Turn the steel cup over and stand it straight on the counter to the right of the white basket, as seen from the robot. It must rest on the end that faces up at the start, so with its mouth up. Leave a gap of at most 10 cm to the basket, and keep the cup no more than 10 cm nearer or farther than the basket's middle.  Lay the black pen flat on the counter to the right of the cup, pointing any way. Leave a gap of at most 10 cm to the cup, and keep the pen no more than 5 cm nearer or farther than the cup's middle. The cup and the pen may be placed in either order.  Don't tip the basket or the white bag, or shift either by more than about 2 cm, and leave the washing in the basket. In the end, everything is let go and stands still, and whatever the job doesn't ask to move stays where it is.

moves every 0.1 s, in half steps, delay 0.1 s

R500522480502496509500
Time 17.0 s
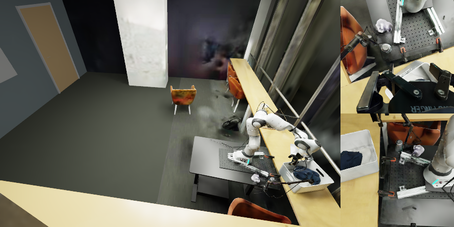C539 R805852493480597515545495589088e725756549

R500542457504494515500
R492584430508490530500
R489616407512486539500
R482646405515486549500
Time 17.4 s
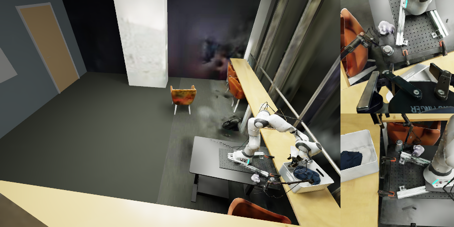C539 R803859489473595517543497590088e732756546

R476662410517486552500
R471662424517488552500
R468654436515490549500
R471630449513492540500
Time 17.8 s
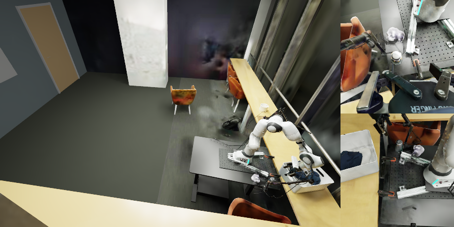C539 R797882480449583523538498592088e757760533

R475610458511494534500
R483578465510496525500
R488556469505496519500
R496528472504498512500
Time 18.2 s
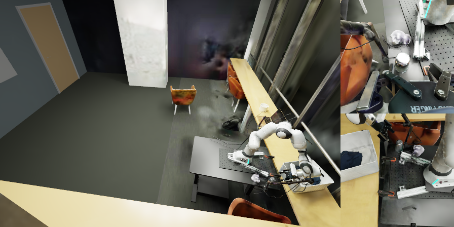C539 R792900477435571526537499593088e775769523

R503506478502498506500
R505494481
R503488485
R501486489
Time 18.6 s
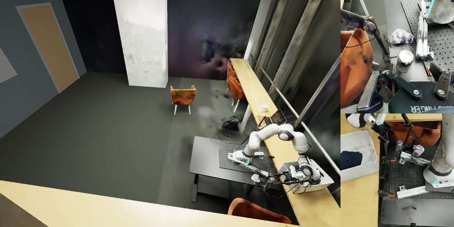C539 R792904475433569526536500593088e780773521

R500486490
R500488490
R500488490
R500488490
R500488490
R500488490
R500490490
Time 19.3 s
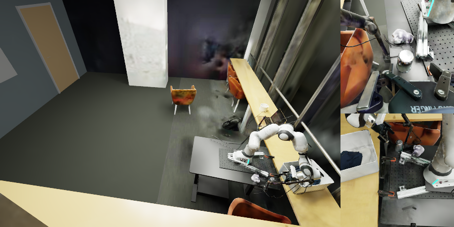C539 R792903475433569526536499593088e780773521

R500492493
R499496496
hold
hold
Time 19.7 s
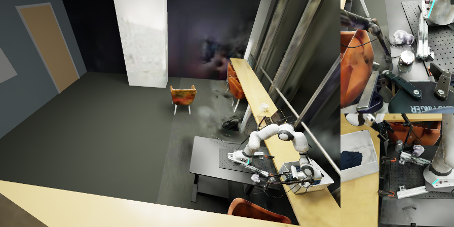C539 R792902474432569527536499593088e780773520

hold
R485522507
R473542511
R459562516
R450576521
R446580522
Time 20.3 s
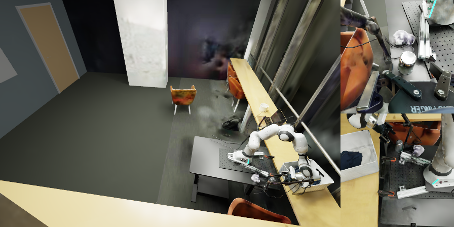C539 R789907475431568527536499593088e781774519

R446578522
R455564520
R462554516
R477534513
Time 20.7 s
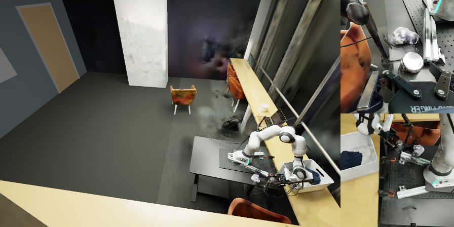C539 R782917477431567527535498593088e783777517

R486520508495500496500
R494510505495500496500
R496506505495502496500
R496506505495502496500
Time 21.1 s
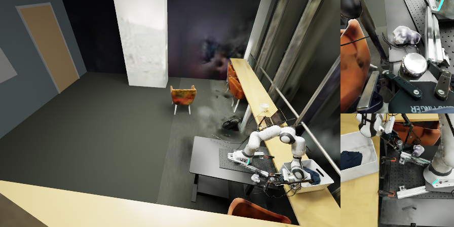C539 R780920478431567527535498594088e784778516

R496506505495502496500
R496506505495502496500
R496506505495502496500
R496506505495502496500
R496504505
R498500507
R499496506
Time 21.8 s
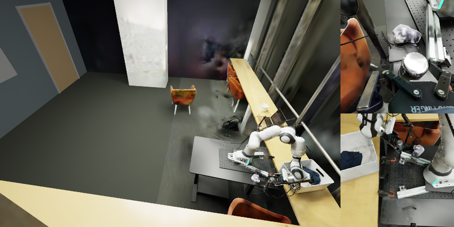C539 R779921478431568527535499593088e784778516

R501494504
R502492503
R502492503
R501492504
R501494504
R501494504
R501494504
R501494502
R501494502
R501494502
R501494502
R500494503
R500496503
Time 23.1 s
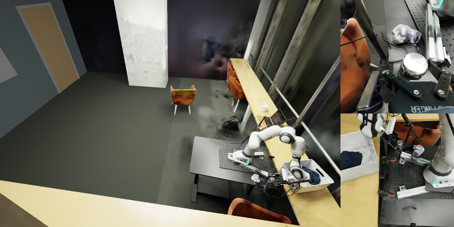C539 R779921478432568527536500593088e783777517

hold
hold
hold
hold
R500498500500500500460
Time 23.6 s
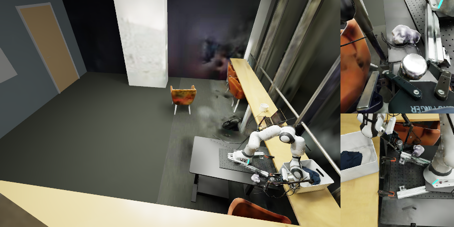C539 R779921478432568526536500593088e783777517

R502498499500500500460
R500498500500500500460
R500500500500500500460
R500500500500500500460
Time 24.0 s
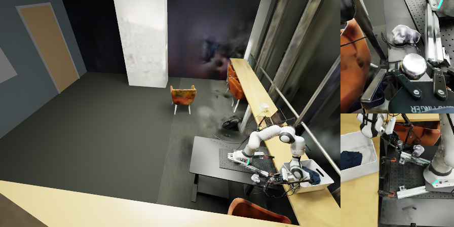C539 R779921478432569526536500593063e783777517

R500500500500500500460
R500500500500500500460
R500500500500500500460
hold
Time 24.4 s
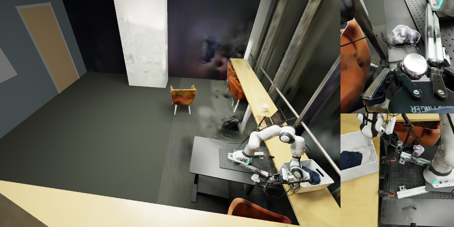C539 R779920478432569526536500593058e783776517

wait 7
R502472499500490497490
R503444498498482494490
R517402499497470482490
R529366505496460472490
R553358513495460458490
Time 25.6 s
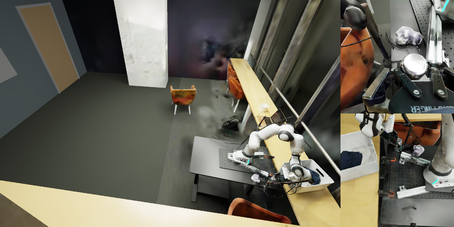C539 R781914477432571518527501596058e778772521

R566362520495464448490
R574374524496468442490
R575386523498468441490
R578394523500468442490
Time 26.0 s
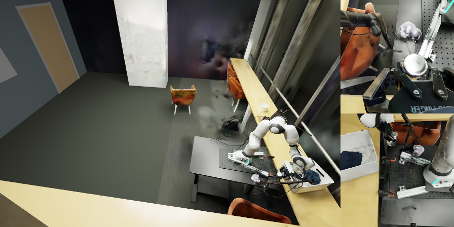C539 R792896478449586505510501599058e758760533

R583398522502470440490
R588398523505470441490
R593398522506472440490
R594400514509470440490
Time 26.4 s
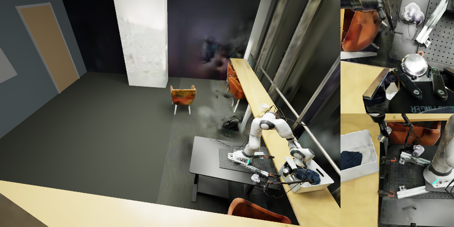C539 R805882480476597498496501600058e738756542

R596404507511470439490
R600412489512470440490
R604418475513468442490
R613434443514468443490
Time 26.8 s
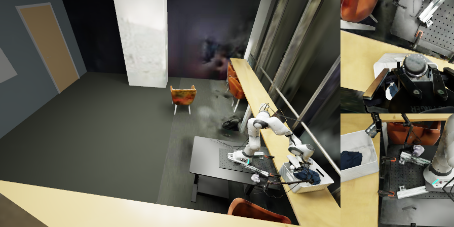C539 R819869481507600502482499598058e727756544

R621444414514466446490
R618472374513468457490
R614498344507472470490
R604530321501476482490
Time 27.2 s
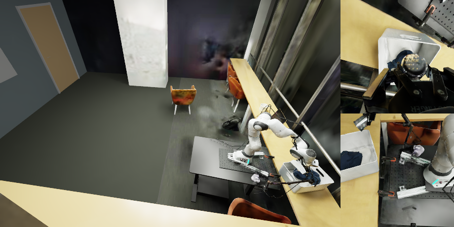C539 R833862472534593515467497595058e730757539

R597550314497476492490
R594564314494478499490
R593570312496478501490
R589590323499480498490
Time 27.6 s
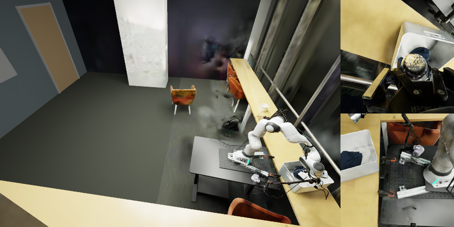C539 R842868449540590519461498592058e756760530

R583606333502484493490
R570638368506492485490
R560660398510500477490
R547674436514508469490
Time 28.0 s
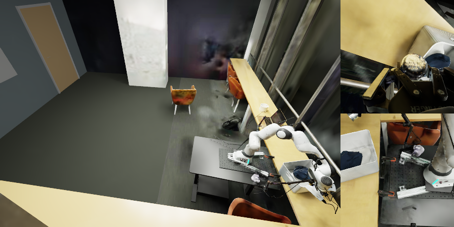C539 R849883429543588520459499591058e779774517

R538676461515512463490
R532666473511516461490
R530654477508518461490
R529630478504516466490
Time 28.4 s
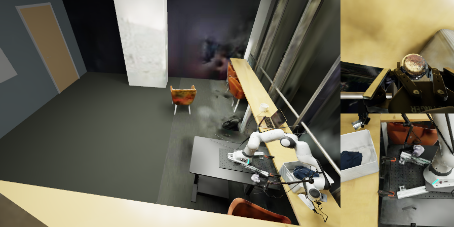C539 R851909425557579523467497594058e786788505

R527612479504514469490
R529586478500512474490
R529566475499510476490
R529546475498506481490
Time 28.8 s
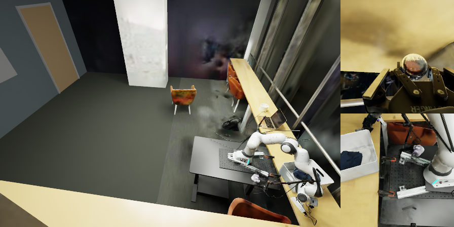C539 R851927426567571521474496597058e787797497

R529534475496502485490
R527524476496500488490
R527520476495500491490
R525518480495500491490
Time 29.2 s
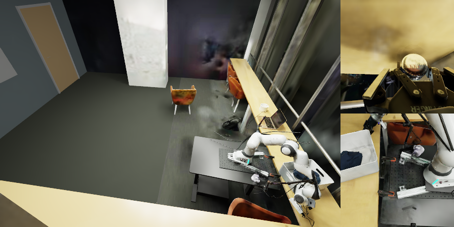C539 R851931425570569520476497597058e787801495

R524516479495500491490
R523516480497500490490
R521516481497500490490
R521514481497500490490
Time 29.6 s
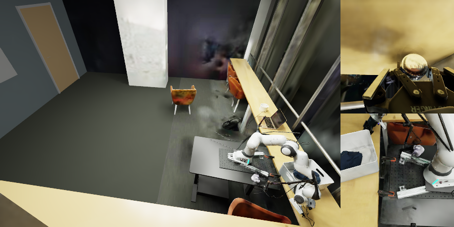C539 R852932425570569520476497597058e788802495

R521512481497500490490
R522510483497500490490
R522508483497500490490
R518508484497500492490
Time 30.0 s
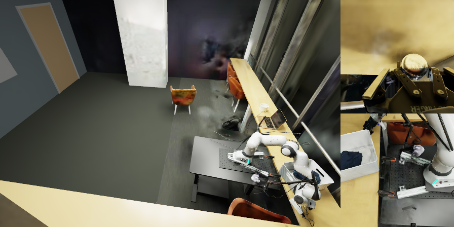C539 R852933424570568519476497597058e787803494

R515508486498500494490
R514506489498500494490
R513506490498500494490
R513506490498500494490
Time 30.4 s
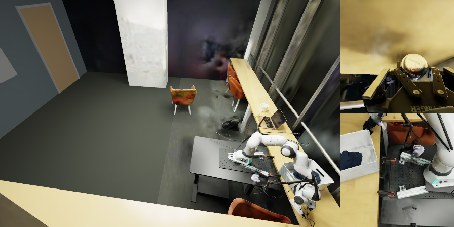C539 R853933424571568519476498597058e787804493

R513506490498500494490
R513506490498500494490
R513504490498500494490
R513504490498500494490
R511506491
R510504493
R508504494
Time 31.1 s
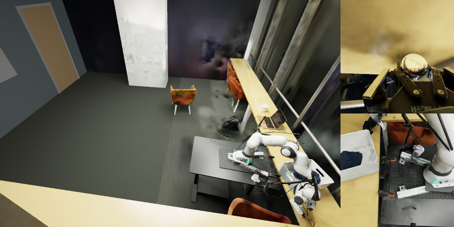C539 R853934423571568519476498597058e787804493

R508504494
R508504494
R508502494
R508502494
R508502494
R508502494
R506502495
R506504495
R503504498
R503502498
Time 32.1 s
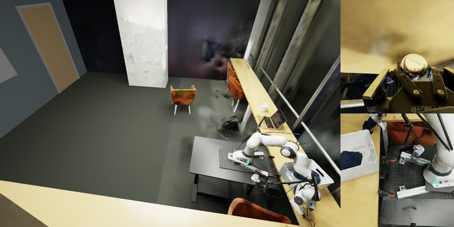C539 R854934423572567518476499597057e787805493

hold
hold
hold
R502500499500500500528
R502502499500500500528
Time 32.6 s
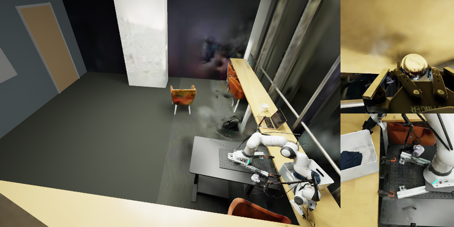C539 R854934423572567518476499597057e787805493

R502502499500500500528
R500502500500500500521
R498506504500500500513
R496506505
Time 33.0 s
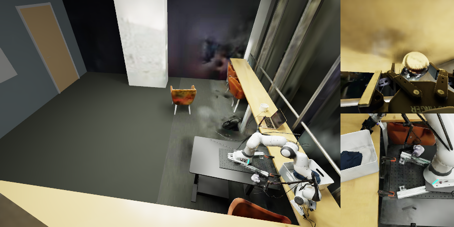C539 R855933422573566518476500597083e787805492

R495508506
R495508506
R495508506
R495508506
R495508506
R494508505
R494506505
R495502504499498511500
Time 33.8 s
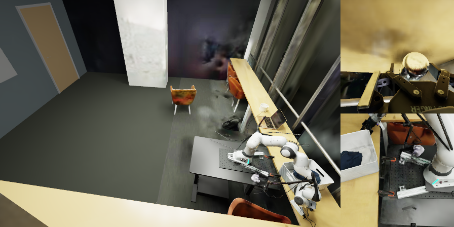C539 R855934422573566518476500597085e787805493

R498498504497498520500
R499494506492498536500
R502488506489500549500
R503480508488500557500
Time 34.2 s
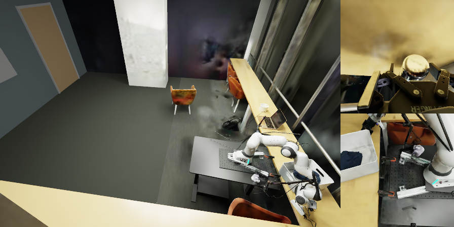C539 R854935422567572517476500597085e789805495

R506474508486502561500
R501476504485502562500
R497478502485504562500
R493482498484504561500
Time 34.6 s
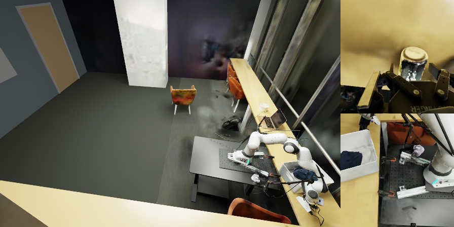C539 R856933424543589513474499597085e797803504

R492486493484504561500
R493492488482504562500
R495498486480504563500
R497500487482504565500
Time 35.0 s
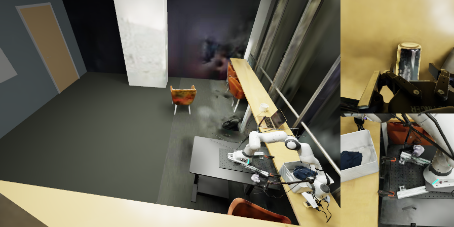C539 R856930425516599506474498597085e804804514

R499500486482504565500
R498500481480504563500
R499500478479504561500
R494502476480504556500
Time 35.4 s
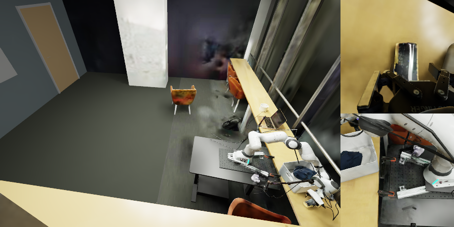C539 R857931427487599500475497597085e810813519

R494502476480504553500
R493502475481502547500
R493500475481502545500
R493500475482502539500
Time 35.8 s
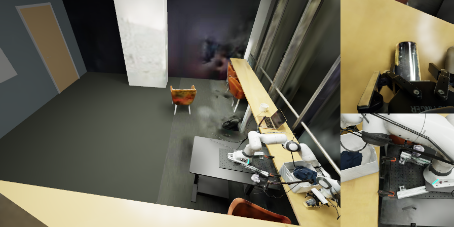C539 R856933427464593495475496597085e813825519

R493498475483504533500
R492496473485504527500
R493494475486502521500
R494488476487502515500
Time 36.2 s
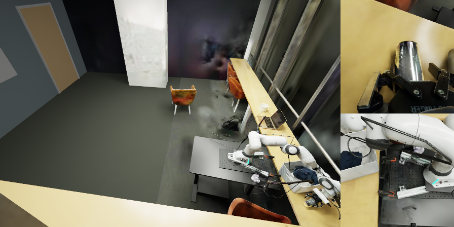C539 R855935426452587492475495597085e812834516

R497484480489502511500
R498482484489504509500
R496482485489504509500
R496482485489504509500
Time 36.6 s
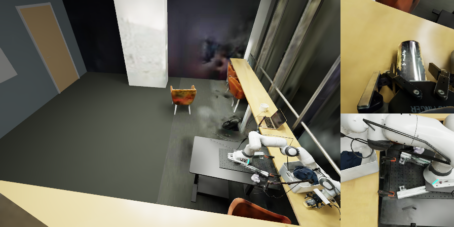C539 R855936425449586491475496597085e812838514

R495482486490504507500
R495482486490504507500
R495482486490504507500
R495482486490504507500
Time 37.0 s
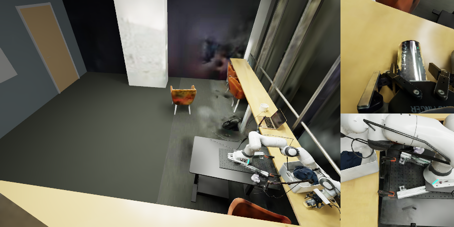C539 R855936425449586490475496597085e811838514

R495482486490504507500
R496482488490504507500
R496482488490504507500
R496482488490504507500
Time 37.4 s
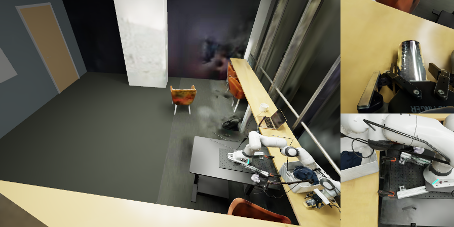C539 R855936425449585490475496597085e811838514

R495480486490504507500
R495480486489504506500
R495480486489504506500
R495480486489504506500
R495480486489504506500
R495480486489504506500
R495480486489504506500
